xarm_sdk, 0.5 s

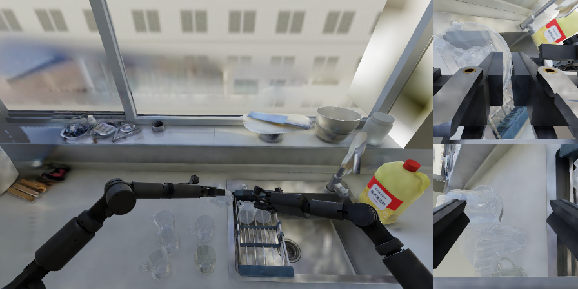R 579 -126 171, 49 72 -48, 2 -56 -83, 75. L 581 -13 207, 34 -81 -48, -48 -59 65, 7. Base. Camera 116 0 805, 78 -1 -63, 0 -100 0
right.set_servo_cartesian([579.2, -125.6, 171.4, -120.4, -16.8, -24.7])
right.set_gripper_position(816)
left.set_servo_cartesian([581.0, -12.7, 207.3, 126.7, -36.2, -0.6])
left.set_gripper_position(80)
base.move(0.0, 0.0, 0.0)

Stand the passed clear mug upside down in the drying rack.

right.set_servo_cartesian([574.9, -120.4, 177.3, -113.0, 1.0, -31.6])
right.set_gripper_position(850)
left.set_servo_cartesian([572.3, -16.5, 212.6, 107.9, -29.6, 12.2])
left.set_gripper_position(0)
